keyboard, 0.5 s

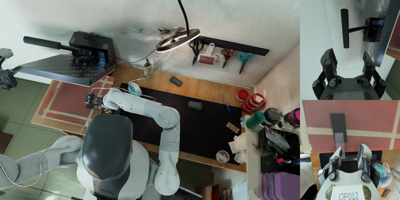R -311 1108 495, -49 83 27, 25 -17 95, 47. L -559 629 481, 53 23 81, -5 97 -24, 83. Camera 1234, 0 91 42, 100 0 0

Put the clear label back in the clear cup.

R> d13 r7 s23 k9 q2 l7 x1
